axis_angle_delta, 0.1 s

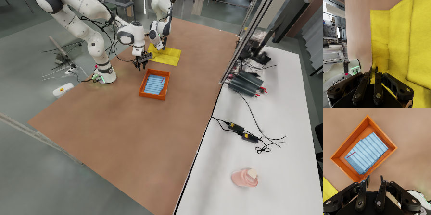R 321 -414 171, 0 1 -100, -40 -92 -1, 39. L 227 97 104, -14 72 -68, 14 -67 -73, 12. Camera 873 -1142 877, -24 53 -81, 88 48 5

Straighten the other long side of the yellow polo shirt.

right position: 0.0 0.0 0.0; rotation: 0.48 -0.84 0.25 0.1; gripper: 4.0
left position: 0.7 -2.5 -1.6; rotation: 0.88 0.45 0.12 1.8; gripper: 0.0
